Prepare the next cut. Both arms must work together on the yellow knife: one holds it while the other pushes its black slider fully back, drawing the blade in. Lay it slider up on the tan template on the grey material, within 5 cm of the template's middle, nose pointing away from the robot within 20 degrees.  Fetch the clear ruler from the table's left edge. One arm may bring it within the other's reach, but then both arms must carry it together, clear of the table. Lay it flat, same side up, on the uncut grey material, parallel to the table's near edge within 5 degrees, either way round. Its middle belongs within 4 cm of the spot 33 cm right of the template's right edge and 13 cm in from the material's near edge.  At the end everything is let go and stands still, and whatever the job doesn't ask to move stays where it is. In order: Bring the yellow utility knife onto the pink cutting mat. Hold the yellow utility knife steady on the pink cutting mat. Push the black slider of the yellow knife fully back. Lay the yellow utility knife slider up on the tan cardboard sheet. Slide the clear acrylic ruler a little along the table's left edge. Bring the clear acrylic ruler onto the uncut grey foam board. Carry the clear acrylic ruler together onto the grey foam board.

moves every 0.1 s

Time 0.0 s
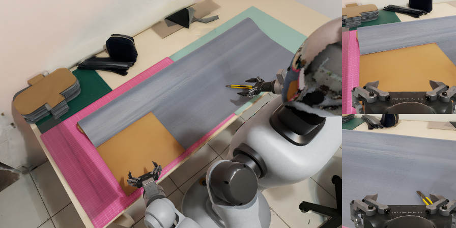C559 R596730433431559542554502584103e686693321 L466737323462562568588502547102e563684210

R511503505500496499492
R522505510500492497492
R541511519499488494479
R549513522499484494483e536471548
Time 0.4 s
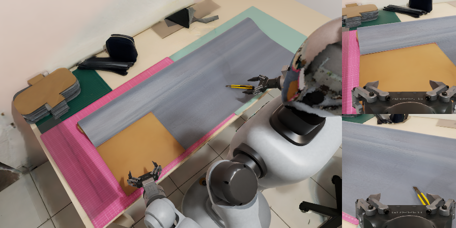C559 R604732437427561531540501591087e693688331 L466737323462562568588502547102e563684210

R559516528499483493473e534468554
R561518528499483492481
R558516528499484492475
R553515526499485493484
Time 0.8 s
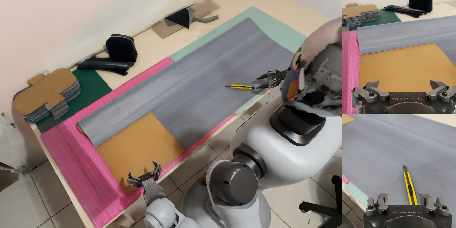C559 R625737446427568511515500599057e703678351 L466737323462562568588502547102e563684210

R541511520499489495483
R531508516499493496491
R515504508500496498495e504488517
R506502504e503491508
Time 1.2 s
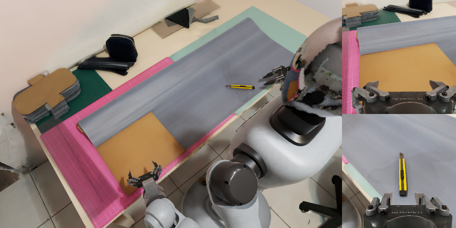C559 R635739452430571505506499600046e705674361 L466737323462562568588502547102e563684210

R502502499
hold
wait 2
R491508501
R483515502
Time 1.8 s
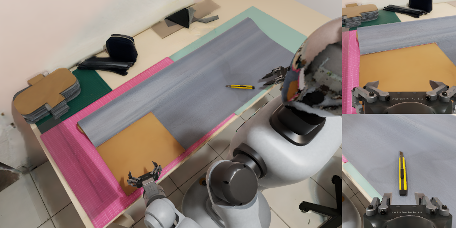C559 R633742452430571505506499600046e705673363 L466737323462562568588502547102e563684210

R474522502
R468525503499498500500
R471525501499498500494e496504520
R477523502500499500494
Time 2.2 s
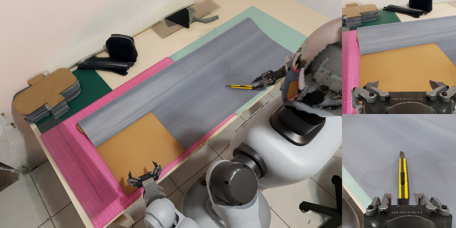C559 R623751453430571503505500600043e703675369 L466737323462562568588502547102e563684210

R484520500500500500495
R486516501
R493509501500500500460
R497502501500499500461
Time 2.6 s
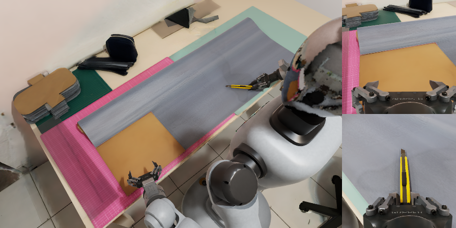C559 R618757453430571503505500600029e702677372 L466737323462562568588502547102e563684210

R500500501500500500472
R500500501500500500482
R500500500500500500482
R500500500500500500482
R500499500
R500499500
R500500500
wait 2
R497486502 L503501508499499499492
R495473503 L505501516498498499492
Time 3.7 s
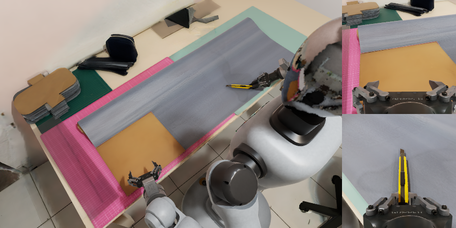C559 R618754454430571503505501600020e702677372 L467738324462564567588502548098e561685210

R473474495501502501490 L510499528498497499482e480509500
R454483484501504500490 L512499534498496498486e470510498
R440490472500505501490 L517500542497497497475
R436493470500505501490 L517500545497496497481
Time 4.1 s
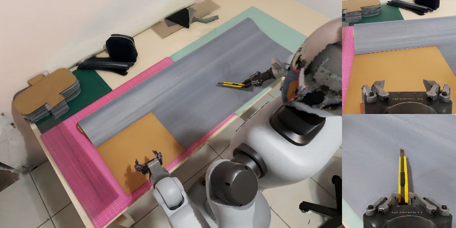C559 R604748450431572509512500599020e702678369 L469738335459567562584501554079e549687209

R435494469500505501490 L520502545495496497472
R434493470500504502490 L521503546495496497481e391508527
R434493468500504502490 L520502547495496497472e402523548
R436494468500505501490 L518503546495496497481e424537564
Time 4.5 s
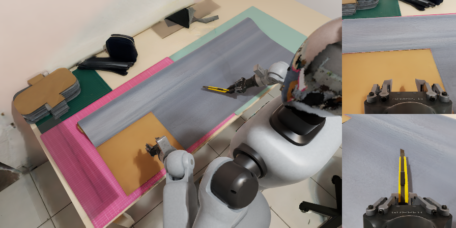C559 R577748438433572516523500597020e697687370 L477739354457573553579501561043e506692222

R436494465500505502490e480528511 L516502546495496497473
R436495464500505502490e488503542 L515503545495495497482
R439498461500505501490 L516504546495494496477e481544586
R444501459501504499490 L516507545494493494485
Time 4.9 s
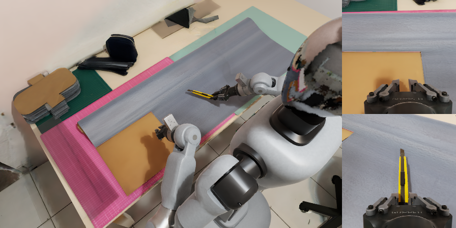C559 R553747426434571524534500594020e689694383 L486741372459580545574500567016e490706254

R444501455500504500490e461517552 L516510544493492492487
R444501456500504500490e450528541 L505514537488489494493e387365619
R444501455500504501490 L504521534485485492491e429389618
R444501454499505501490 L495523534483481492495e461412608
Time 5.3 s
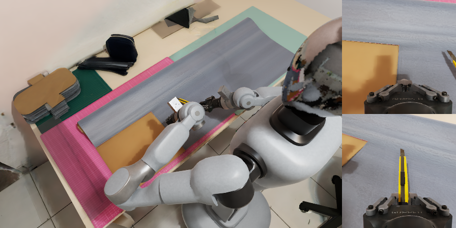C559 R532748410437571530542499591020e670706396 L497746385469590532567497574000e462682287

R446504455499506501490e431544499 L491519534484482492500e487442588
R446503457500505501490 L494514534488486493500
R461514467499503500490 L503516524491490491500
R475522478499502500490e469512498 L506512523493491492500
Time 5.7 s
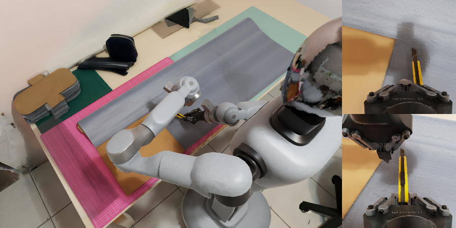C559 R514751396438571534548501588020e648720392 L500752396477597511554503584000e462670313

R491524493e486498513 L502509517495493495500e505486525
R497518497 L502506513497495496500e503482521
R501510502 L497503506498497499500
R502505501e499497507 L497502502
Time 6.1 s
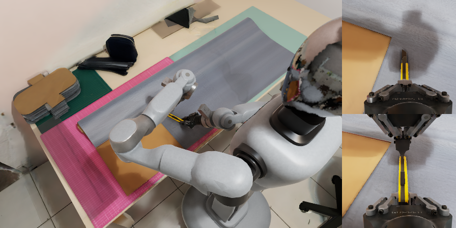C559 R513756395438571534549500587020e644719395 L501754401481598506549504587000e463666319

Re499497506
hold
hold
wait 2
L500508500
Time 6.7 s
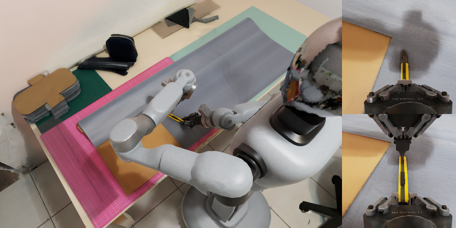C559 R513756395438571534549500587020e644719396 L501754401481598505549505587000e463666320

L500517501500501500500
L500522500
L500521499e501497503
L501515500e500493504
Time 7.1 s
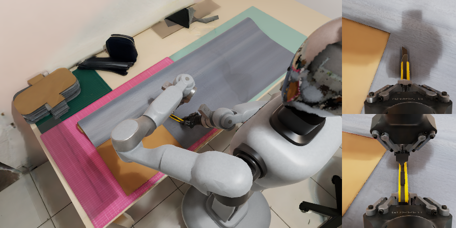C559 R513756395438571534549500587020e644719396 L501761401482598506549504587000e464668320

L499509501
L500504501
hold
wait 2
L506501497
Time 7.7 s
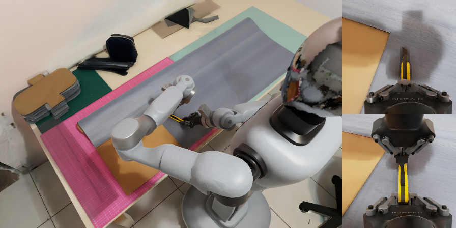C559 R513757395438571534549500587020e644719396 L501763401481598506549505587000e464667321

L511500494
L513500492
L512500493
L510501494e499492503
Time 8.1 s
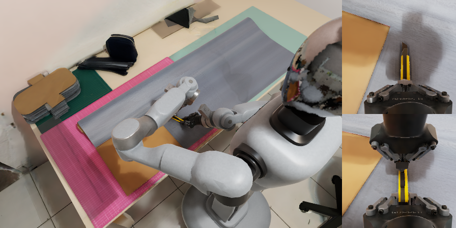C559 R513757395438571534549500587020e644719396 L504763399481598506549504587000e464667321

L507501496e499490504
L506500496
L507500495
L508500495
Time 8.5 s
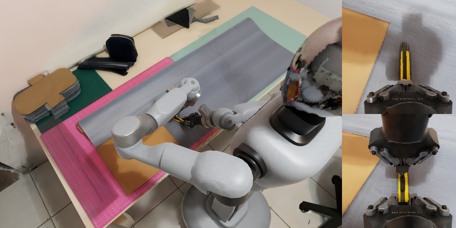C559 R513757395438571534549500587020e644719396 L506763398481598506549504587000e464665322

L508500495
L507501495
L505501497e500494502
L503501498e499494502
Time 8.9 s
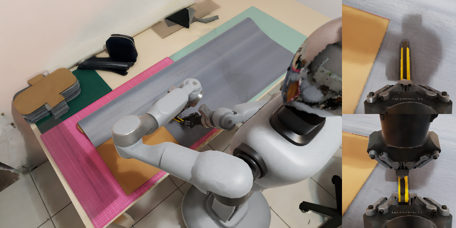C559 R513757395438571534549500587020e644719396 L507763397481598506549504587000e464664322

L503500498
L503500498
L503500498
L503500498
L503500498
L502501499
L502501499
L502501499
L502501499
L502501499
L502501499
L502501499
L502501499
L500495501500501500514
L499489502500501500514
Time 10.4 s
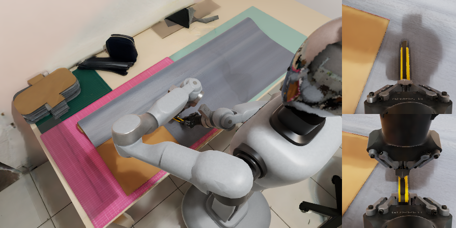C559 R513757395438571534549500587020e644719396 L508763397481598506549504587001e464663323

L496491504500500500528
L490494510501499500520
L488501510501499501521
L488505510502499501512
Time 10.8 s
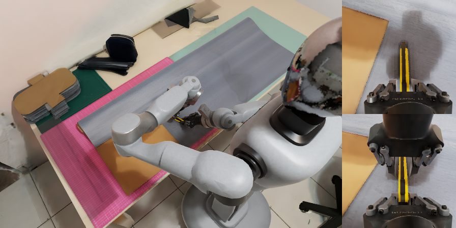C559 R513757395438571534549500587020e644719396 L507762397482598505550505586033e464662323

L491510507501499501507
L492513504
L493508504501500501463
L493502504501500501463
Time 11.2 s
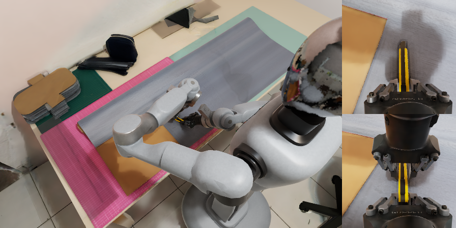C559 R513757395438571534549500587020e644719396 L507765398482598505551505586023e465664323

L493499504501499501474
L493499504501499501481
L493499504501499501481
L493499504501499501481
L493499503
L494499503
L494499503
L494499503
L494499503
L494499503
L494499503
L494499503
L494499503
L494499503
L494499503
L494499503
L494499503
R500500500500500500524 L494499503
R500500500500500500524 L494499502
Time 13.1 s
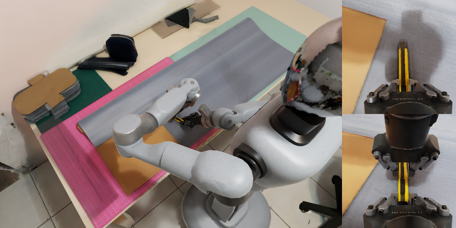C559 R513757395439571535549500587029e644719396 L506765398482598505550504586019e465664323

R500500500500500500520 L495499502
R499499499500500500506
hold
hold
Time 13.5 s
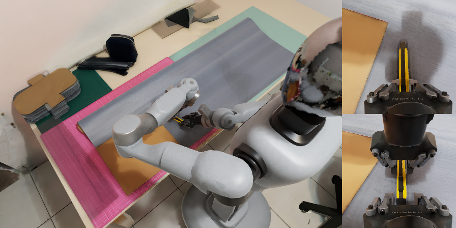C559 R513757395439571535549500587041e644719397 L505765399482598505550504587019e464664323

hold
R505492496 L500487500
R511486493 L500474500
R516479490e508490514 L488471487501503500490
R519475489e508487518 L476477471500506500490
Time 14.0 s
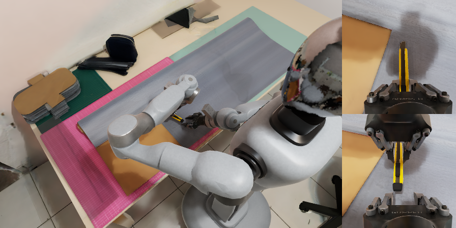C559 R517753392440572534550500587041e646718398 L503758398481598507551504586019e462660320

R515476491 L465490456499507500490
R511481492 L465498453500509500490
R506490496e501492512 L462503449500509500490e486496429
R502496498e496491516 L463502450500509499490e492496428
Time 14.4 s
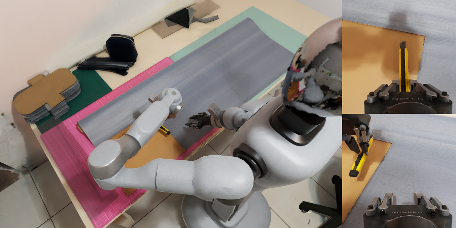C559 R522747389439572534549500587041e648715402 L484755377482598509561505579019e454655292

R499497503 L464502451500509499490
R499498502 L463502451499509499490
R500499501 L464503451499508499490
Re496492513 L463502453500508500490
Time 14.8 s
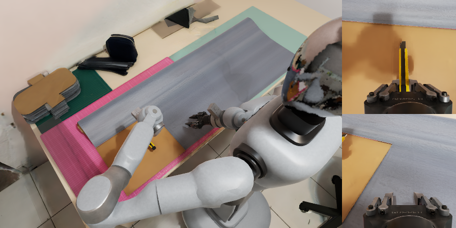C559 R522746389439571534549500587041e647713404 L467756358483598511571504570019e455651266

Re495491515 L477515467500505500490e510501462
R499498502 L489527482499502500490e505508486
L501525493
L499517497
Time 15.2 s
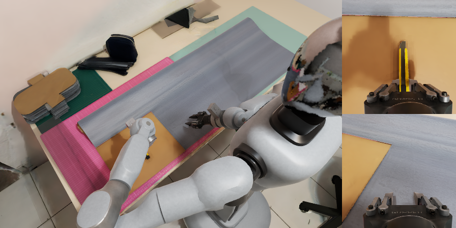C559 R522746389439571535549499587041e645712407 L462763351483598511573505568019e457652258

Re497494509 L502509499
Re497494509 L502505498
L501502499
L501502498
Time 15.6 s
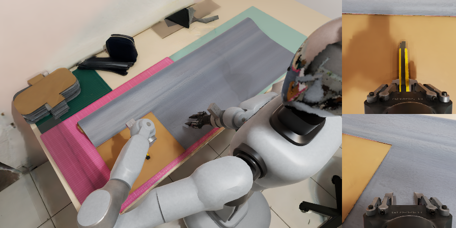C559 R522746389439571535549500587041e645711409 L462765351483598511573505568019e457653259

L502502498
L502502498
L502501499
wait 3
L501500499500500499519
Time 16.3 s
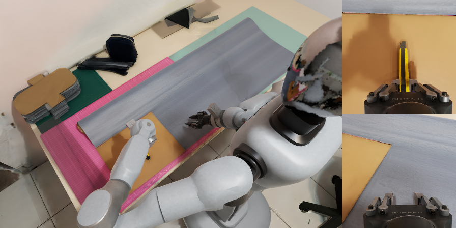C559 R522746389439571535549500587041e644711409 L462765351484598511573505568019e457653259

L500500499500500499519
L499500500500500500517
L499500500500500500506
hold
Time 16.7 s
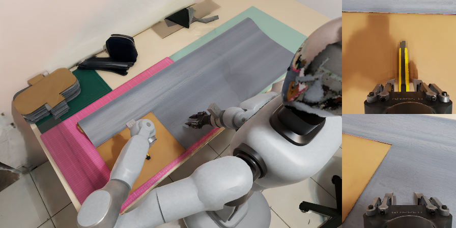C559 R522746389439571535549500587042e644710409 L463765351484598511573504568036e457653258

hold
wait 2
L499486500500500500506
L499473500500500500506
L484468490503500505508
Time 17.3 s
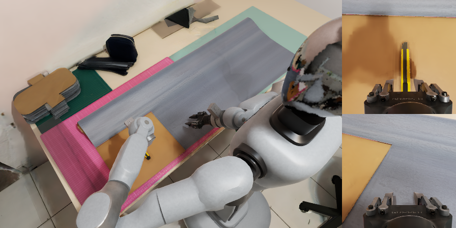C559 R522746389439571535549500587042e644710409 L461759350483598511573505568041e459651254

L472472476505501508505
L463485460505501510500
L460493459506501511500
L460500453505500511500
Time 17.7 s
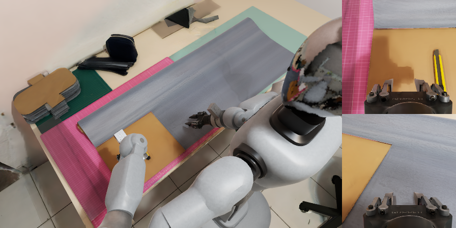C559 R522746389439571535549500587042e644710409 L443753335468593519573511568045e468646235

L459501453505500511500
L459501454506500510500
L458501453506500510500
L464512460504499509500
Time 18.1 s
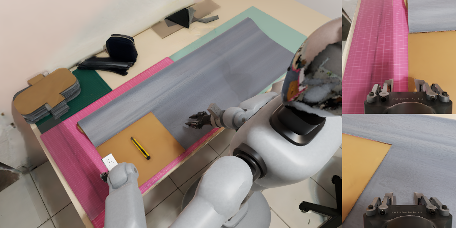C559 R522746389439571535549500587042e644710409 L425754318454585527571517569045e480640221

L472523468503499507500e501487500
L487528484501500503500e490494510
L494526493
L500514503
